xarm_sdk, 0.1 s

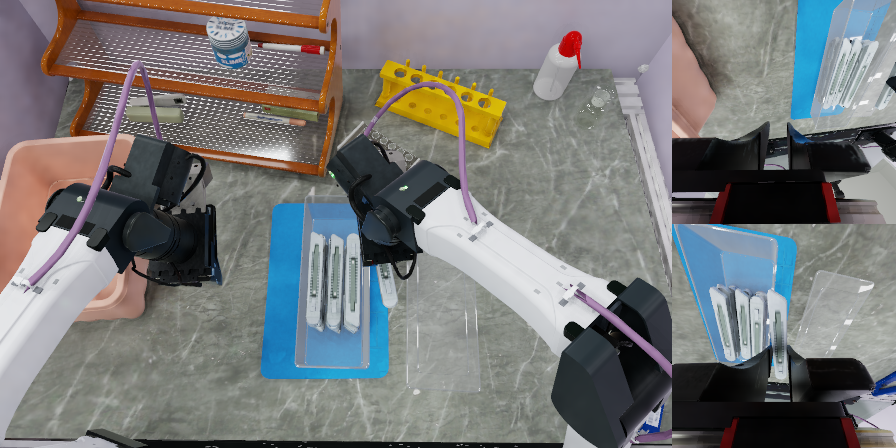R 308 -48 107, 31 6 -95, 16 -99 -1, 22. L 255 200 150, 26 -16 -95, 0 -99 17, 27. Camera 14 -5 845, 42 3 -91, 2 -100 -3
right.set_servo_cartesian([308.0, -48.3, 106.8, -179.6, -18.2, 9.0])
right.set_gripper_position(214)
left.set_servo_cartesian([255.3, 200.1, 150.2, 169.9, -14.7, 2.6])
left.set_gripper_position(264)

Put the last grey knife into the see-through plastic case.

right.set_servo_cartesian([295.7, 12.2, 109.8, -179.6, -19.6, 0.0])
right.set_gripper_position(0)
left.set_servo_cartesian([255.1, 200.1, 150.0, 169.9, -14.7, 2.6])
left.set_gripper_position(265)
